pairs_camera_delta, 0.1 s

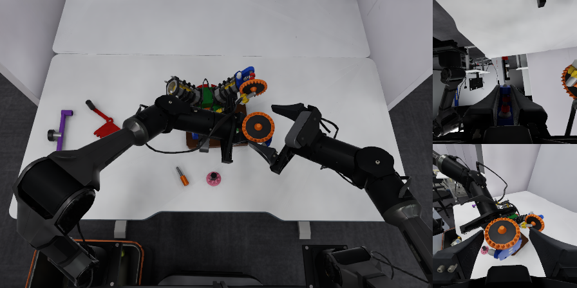R 109 -37 629, -76 -37 54, 55 -80 23, 93. L 93 -24 681, 91 19 38, 8 -96 28, 20. Camera 849, 2 -39 -92

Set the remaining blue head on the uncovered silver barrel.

R: position x=+28 y=+8 z=+6 rotation rx=-3.0 ry=+1.9 rz=+3.2 grip=-2 | L: position x=-35 y=-32 z=-16 rotation rx=+11.9 ry=-0.7 rz=+2.0 grip=-20
